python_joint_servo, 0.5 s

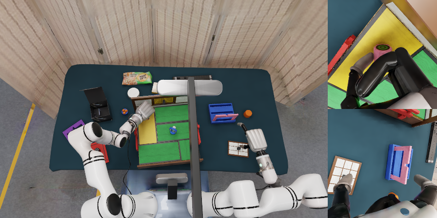R joints 5 -66 1 -90 -95 86 -6, 314 -376 182, 47 27 -84, 84 15 52, 103, tips 13 67 146, 6 162 148, -8 77 94, -25 82 77, -43 75 77. L joints -76 -79 9 -89 41 47 47, 471 125 96, -7 -7 -100, 72 -69 0, 31, tips 20 94 119, 44 120 142, 34 76 79, 51 74 70, 61 80 51. Camera 15 45 1238, 40 -2 -92, -3 -100 1
right.servo_j([0.094, -1.153, 0.009, -1.574, -1.654, 1.510, -0.099])
right.gripper.move(0.103)
right.move_thumb(0.013, 0.067, 0.146)
right.move_index(0.006, 0.162, 0.148)
right.move_middle(-0.008, 0.077, 0.094)
right.move_ring(-0.025, 0.082, 0.077)
right.move_little(-0.043, 0.075, 0.077)
left.servo_j([-1.325, -1.383, 0.155, -1.549, 0.712, 0.816, 0.812])
left.gripper.move(0.031)
left.move_thumb(0.020, 0.094, 0.119)
left.move_index(0.044, 0.120, 0.142)
left.move_middle(0.034, 0.076, 0.079)
left.move_ring(0.051, 0.074, 0.070)
left.move_little(0.061, 0.080, 0.051)

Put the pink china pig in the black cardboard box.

left.servo_j([-1.360, -1.278, 0.166, -1.663, 0.649, 0.820, 0.856])
left.gripper.move(0.000)
